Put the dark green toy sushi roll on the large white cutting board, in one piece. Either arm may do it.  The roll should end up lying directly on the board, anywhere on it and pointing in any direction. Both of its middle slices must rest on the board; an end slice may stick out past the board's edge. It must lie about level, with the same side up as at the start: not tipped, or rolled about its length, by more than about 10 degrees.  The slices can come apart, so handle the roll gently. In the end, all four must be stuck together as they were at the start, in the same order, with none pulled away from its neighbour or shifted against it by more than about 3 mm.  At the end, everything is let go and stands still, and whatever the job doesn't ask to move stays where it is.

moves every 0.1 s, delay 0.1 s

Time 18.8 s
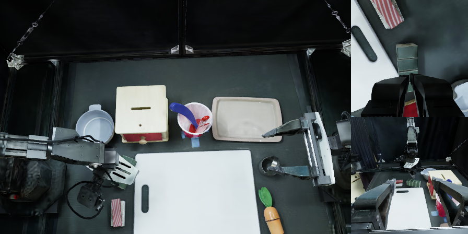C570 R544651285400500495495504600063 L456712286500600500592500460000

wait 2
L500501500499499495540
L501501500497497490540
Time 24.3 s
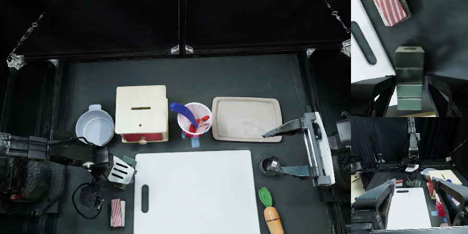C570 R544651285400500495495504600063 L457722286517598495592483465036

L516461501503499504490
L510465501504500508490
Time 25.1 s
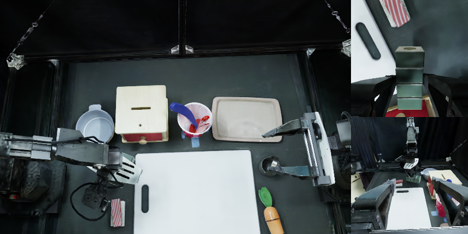C570 R544651285400500495495504600063 L457712286500600500594500465036

hold
hold
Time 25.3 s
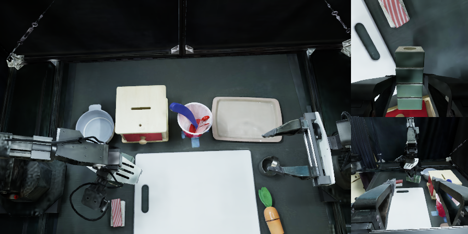C570 R544651285400500495495504600063 L457713285499600500594501465036

hold
L511498499
L521497497
L535495494
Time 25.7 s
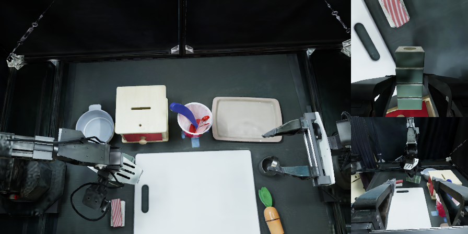C570 R544651285400500495495504600063 L458713285498600500593501465036

L542495492
L536494491
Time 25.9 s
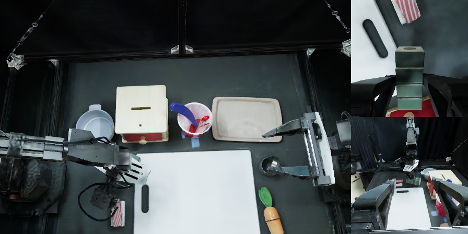C570 R544651285400500495495504600063 L464713285498600500594502465036

L536495492
L540496491
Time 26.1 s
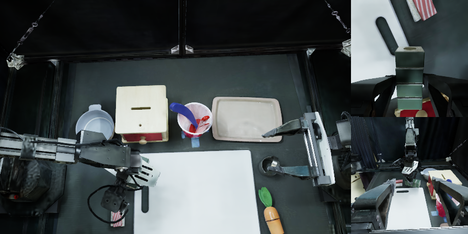C570 R544651285400500495495504600063 L470713284498600500593502465036

L535496493
L534499492
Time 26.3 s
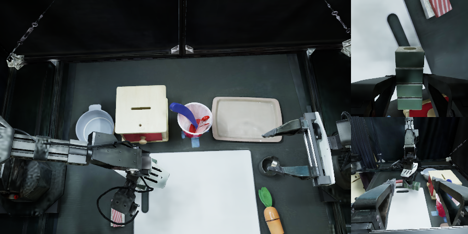C570 R544651285400500495495504600063 L476713283498600500593502465036

L535501493
L534502492
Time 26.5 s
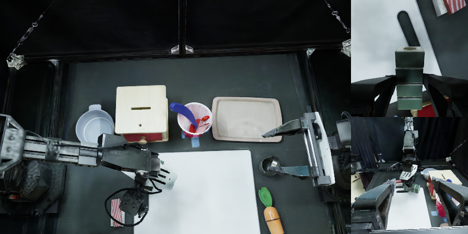C570 R544651285400500495495504600063 L481714282497600500593502465036

L523499494
L518501495
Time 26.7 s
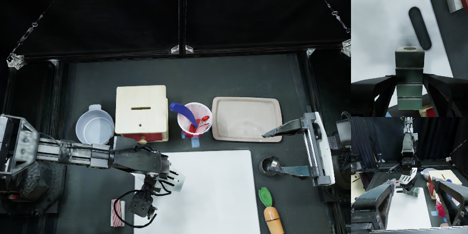C570 R544651285400500495495504600063 L485716281497600500593502465036

L516502495
L516503495
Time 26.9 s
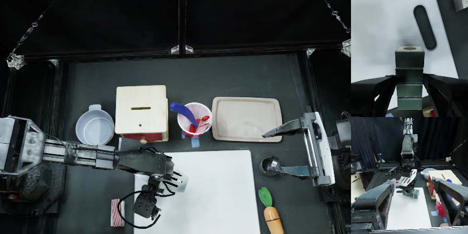C570 R544651285400500495495504600063 L487717281497600500593503465036

L515501496
L513498496
